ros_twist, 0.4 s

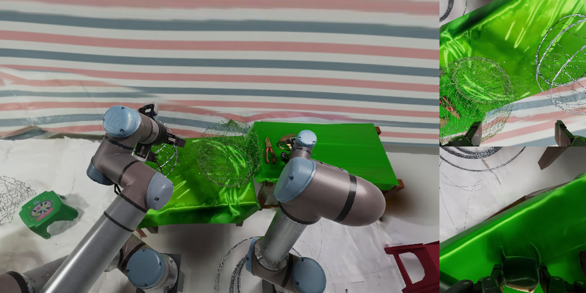R 523 -325 26, 15 -7 -99, 45 89 0, 49. L 398 222 396, 48 -17 -86, 34 94 0, 87. Camera -88 26 1076, 56 2 -83, 5 -100 1

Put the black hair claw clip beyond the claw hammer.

right_twist: {linear: {x: 0.083, y: -0.182, z: 0.062}, angular: {x: 0.00, y: 0.00, z: 0.00}}
right_gripper: {position: 0.008}
left_twist: {linear: {x: 0.000, y: 0.000, z: 0.000}, angular: {x: 0.00, y: 0.00, z: 0.00}}
left_gripper: {position: 0.088}
